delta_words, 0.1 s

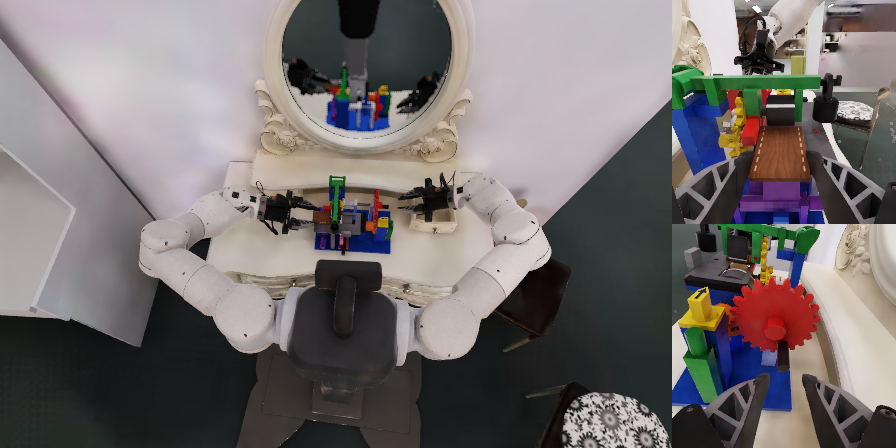R 231 1129 672, -86 50 14, 7 -16 98, 31. L -62 1104 611, 96 26 -5, -6 1 -100, 45. Camera 1242, 1 88 47, 100 -1 0

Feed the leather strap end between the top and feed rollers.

R right 0 close 1 L right 2 tipaway 0 close 45
